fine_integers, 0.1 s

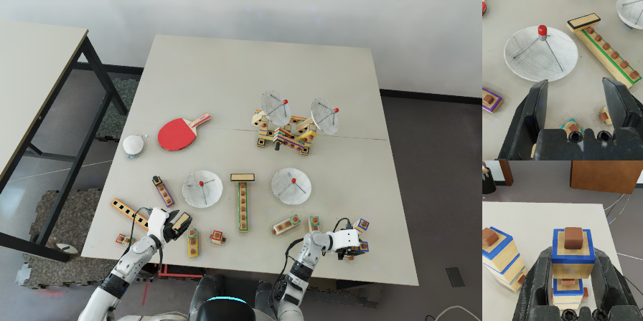R 269 -408 107, -1 -96 -27, -100 1 0, 31. L 319 182 162, 77 -49 -40, -46 -87 18, 51. Camera 65 -12 1050, 47 2 -88, 6 -100 1
26946,-40801,10683,14038,-14124,10630,3124,31852,18242,16246,22935,-4235,14139,5128

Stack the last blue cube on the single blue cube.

27223,-40511,10296,14157,-13838,10782,0,31858,18244,16248,22935,-4206,14114,5138
